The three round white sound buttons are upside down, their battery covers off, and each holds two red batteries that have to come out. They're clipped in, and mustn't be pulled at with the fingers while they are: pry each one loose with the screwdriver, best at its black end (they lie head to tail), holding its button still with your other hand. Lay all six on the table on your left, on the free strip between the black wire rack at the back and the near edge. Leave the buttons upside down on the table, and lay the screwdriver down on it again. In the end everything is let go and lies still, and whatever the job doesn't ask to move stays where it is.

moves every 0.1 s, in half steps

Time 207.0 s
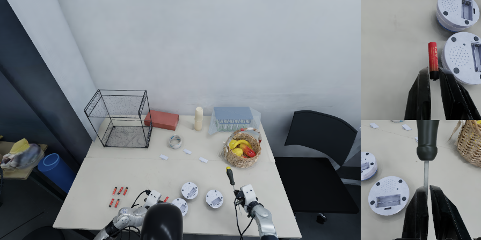C546 R561720342464551578591503541004e570680265 L475733334549566557583485447009e420714284

R528558513460516485497 L352478511516474504500
R530558513460514485497 L347480512517472506500
R536566506458516484497 L342476517517470508500
R544576498456520484497e502532544 L336478518514470511500
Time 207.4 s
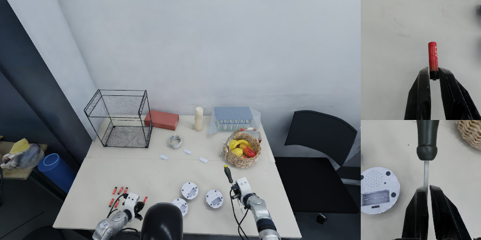C546 R563726348472567569593501537004e570676276 L450733334537565567591489460009e414708265

R545598482449520482497 L343498513503472515500
R548612470442516476497 L350518509494472517500
R549598472444516475497 L372562506492472517500
R550586479450514474497 L389598501493470515500
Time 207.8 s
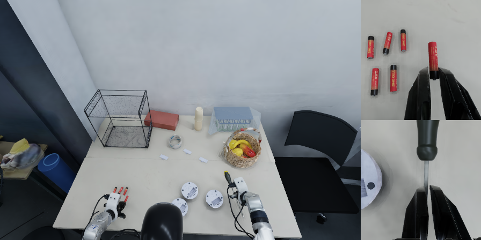C546 R566741346483586548595502530004e569686284 L426738336520568571597496477009e414705260

R539568480465510482497 L433592497494480509500
R534548485480508487497 L466566494494492507500
R522526493494504492497 L487534495
R509512504 L493520496
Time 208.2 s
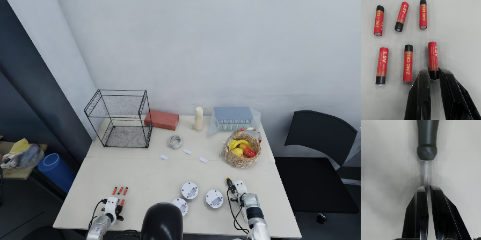C546 R570750343489592537596500527004e568691288 L421749336514570570598498483009e416708259

R506500508 L495510497
R507498506 L495504497
R507498506500502498521 L495502495498500502514
R507498506500502498521 L495504495498500502507
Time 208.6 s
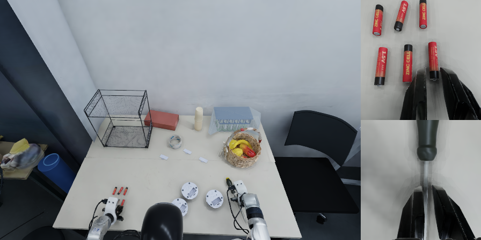C546 R570750343490592538596500527016e568691288 L421749336514570570598498482017e416708259

R507498504501502496515 L495504495
R505498503 L495502497
L497502497
L497500497
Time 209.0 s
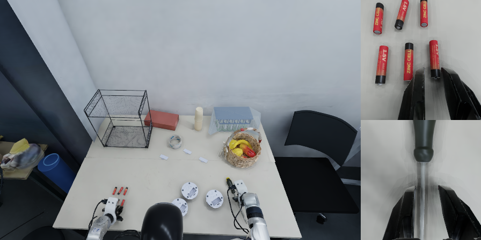C546 R571750344491592538596498526024e568691289 L420750335514570570598499482017e416708259

hold
hold
hold
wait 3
R500480500 L500480500
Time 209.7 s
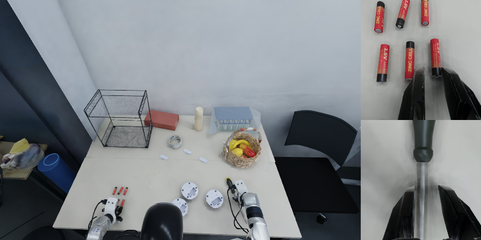C546 R571750344491592538597498526024e568690288 L420749335513571569598499482017e416708259

R500460500 L500460500
R499442494509500504508 L501444494511500496509
R495436493521500509508 L500438490520498494509
R494432490532498511513 L501434488530498493517
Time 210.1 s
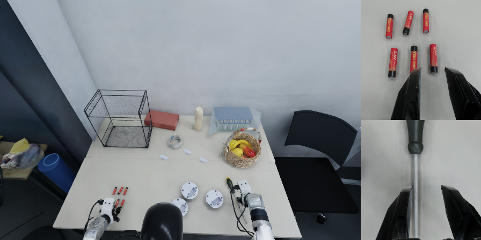C546 R574743340492591541597497524033e569683284 L419741333514567573599499483028e416705255

R486428499540496513509 L502426492539500492513
R482416508546496515514 L498424491541502493519
R479406520552496516510 L496426489540502495513
R470432532541496518505 L497450493527502498506
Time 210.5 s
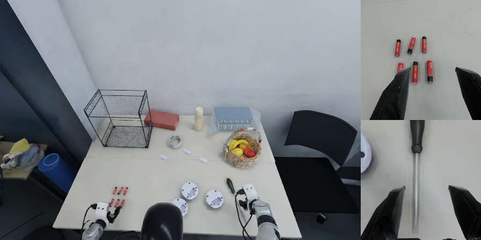C546 R573731338488581558596495527049e566666279 L419730331517549586598497483049e420706247

R483456531531502515500 L498474498515500499500
R504500499506506508500 L500492502
R505502497
R504500499
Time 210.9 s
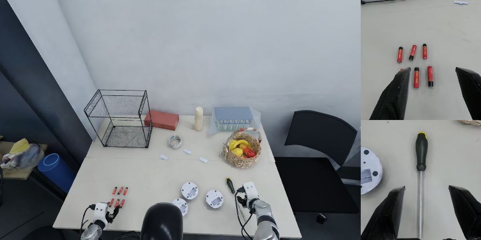C546 R572728340484575564596498526049e564663280 L419728331517545588598498482049e421706246

R506500499
R506502499
R506500499
hold
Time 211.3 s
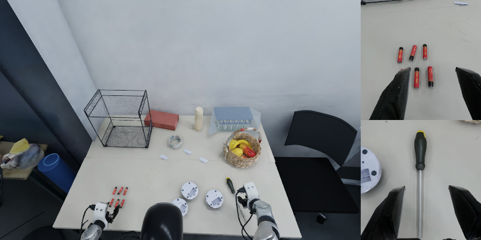C546 R572729340484575564597498525049e564663280 L419728331517545588598498482049e421706246

hold
hold
hold
hold
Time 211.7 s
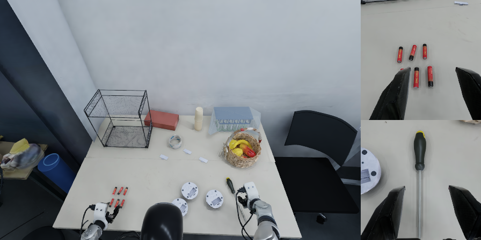C546 R572729340485575564597498525049e564663280 L419728331517545588598498482049e421706246

hold
hold
hold
hold
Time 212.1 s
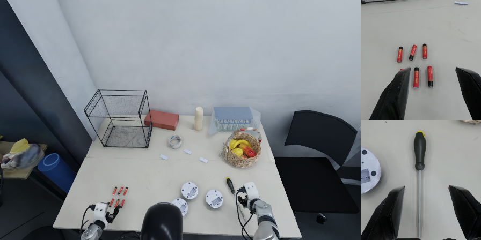C546 R572729340485575564597498525049e564663280 L419728331517545588598498482049e421706246

hold
hold
hold
hold
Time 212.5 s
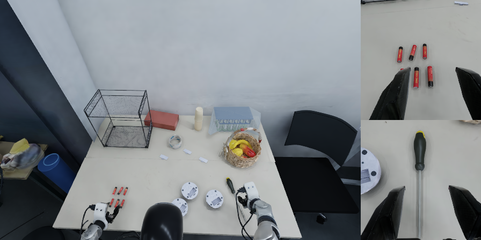C546 R572729340485575564597498525049e564663280 L419728331517545588598498482049e421706246

done
